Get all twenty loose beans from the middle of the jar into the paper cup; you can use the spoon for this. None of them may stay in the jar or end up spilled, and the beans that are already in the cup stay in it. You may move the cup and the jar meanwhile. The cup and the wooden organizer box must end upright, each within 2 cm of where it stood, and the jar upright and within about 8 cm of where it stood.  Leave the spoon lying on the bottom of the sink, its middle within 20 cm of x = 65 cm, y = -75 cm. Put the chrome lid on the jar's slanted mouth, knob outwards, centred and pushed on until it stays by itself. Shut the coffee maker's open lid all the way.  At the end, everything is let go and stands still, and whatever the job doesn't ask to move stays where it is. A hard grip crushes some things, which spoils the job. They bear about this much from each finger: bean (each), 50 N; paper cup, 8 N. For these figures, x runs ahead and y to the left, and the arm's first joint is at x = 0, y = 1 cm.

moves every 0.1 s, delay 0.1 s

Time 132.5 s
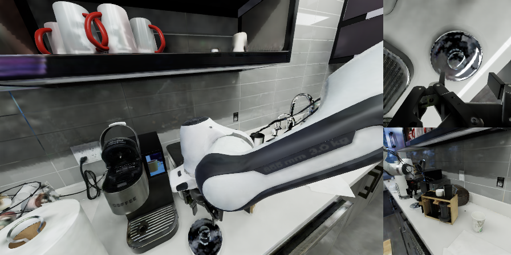C519 R501608322500600500587500450068e604501276

R497534500
R499531499
R500527499
R501524498
R502518498
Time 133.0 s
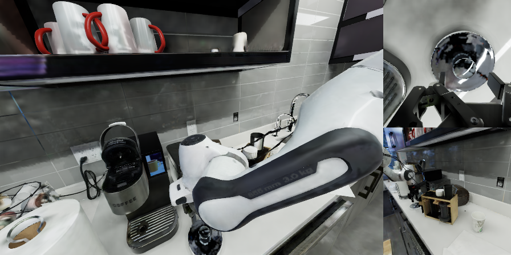C519 R499620323500600500587500450068e598505278

R503516498
R504513498
R504513497
R504512497
R504512497
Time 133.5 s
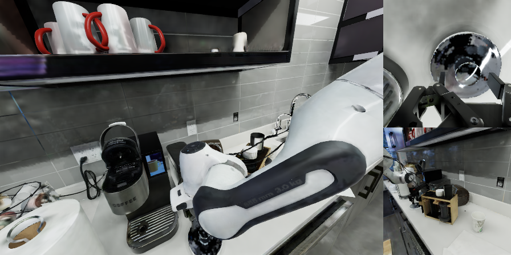C519 R499625323500600500586500450068e596506279

R504512497
R504511497
R504508497
R504505497
R504503497
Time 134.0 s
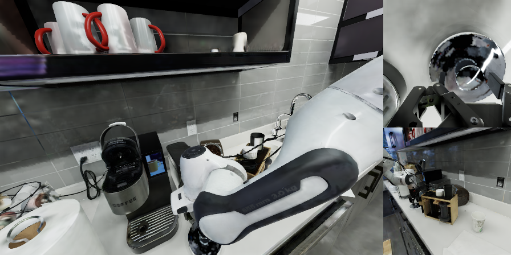C519 R499629323500600500586500450068e595507279

R504502497
R504502497
R504501497
R503499498
R502498499
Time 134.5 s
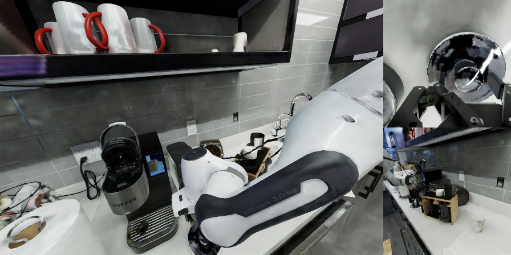C519 R499630323500600500587500450068e594507279

R502497499
R501496499
R501497499
R501497499
R501499499
hold
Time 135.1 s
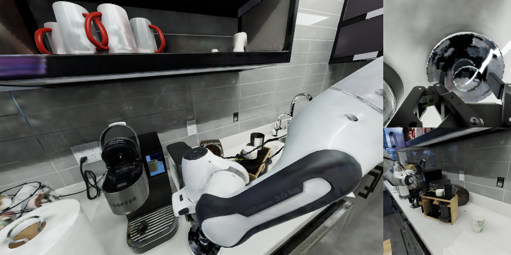C519 R500629323500600500587500450068e595507279

hold
hold
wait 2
R500500500500500500460
R500500500500500500460
R500500500500500500460
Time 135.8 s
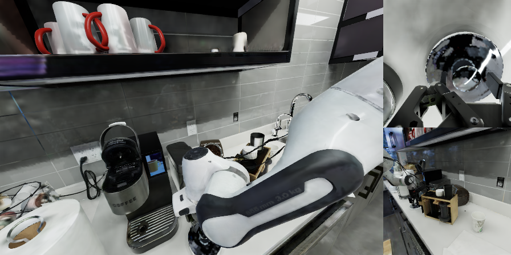C519 R500629322500600500587500450060e595507279

R500500500500500500460
R500500500500500500460
R500500500500500500460
R500500500500500500460
R500500500500500500460
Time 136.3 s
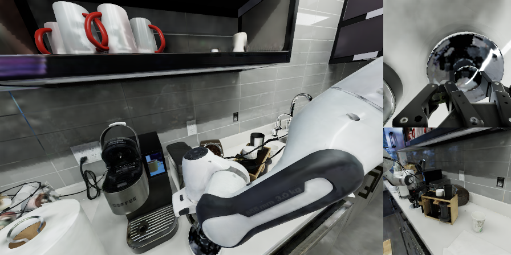C519 R500629322500600500587500450042e596507279

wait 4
R502485503
R504469505
R506449514506500499490
R508433521511500498490
R510423529517500498490
R510421532521501497490
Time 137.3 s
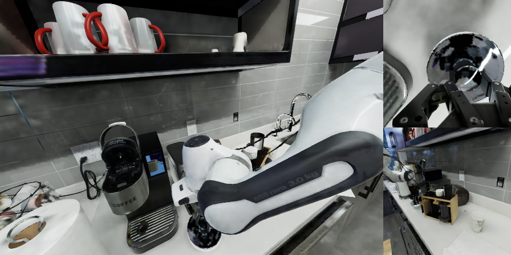C519 R500617326498600505587504451042e600504277

R511423535522502497490
R511426538523503497490
R513430544523504497490
R514433549524504497490
R516439554524504498490
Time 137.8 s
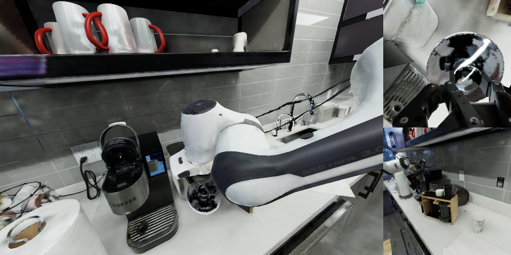C519 R503590338498595530588517455042e611498273

R518443558524504498490
R518453556521504498490
R518461553519504498490
R516467549517504498490
R514470549517503499490
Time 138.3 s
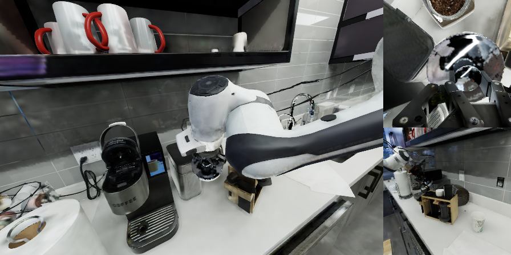C519 R509574356499585552588526460042e617496272

R513471550517503500490
R512471551517503501490
R512476554516502501490
R512480555516502502490
R510485551515502502490
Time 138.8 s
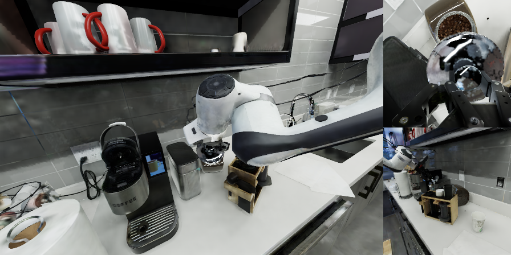C519 R515566371501576565588531463042e618496273

R507500548513501502490
R505515545511501501490
R501519537509501501490
R499527534507501501490
R497532532506501501490
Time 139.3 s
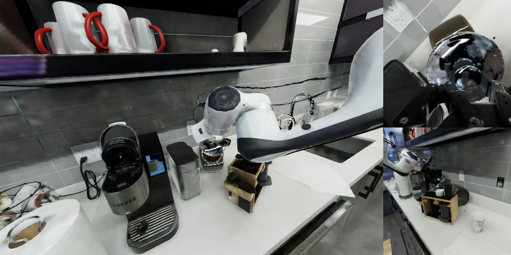C519 R520568385500569573587535466042e617497276

R496525527506501501490
R497527527505501501490
R497525526505501501490
R497524525505501501490
R496516521505501501490
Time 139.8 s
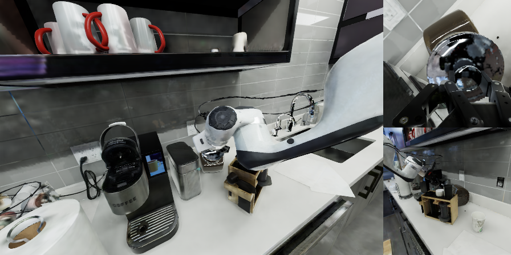C519 R520580391501567574587535467042e611499279

R496514520504500502490e489508514
R495511519504500502490e491508513
R495510519504500502490
R495509518504501502490
R494508516504501501490
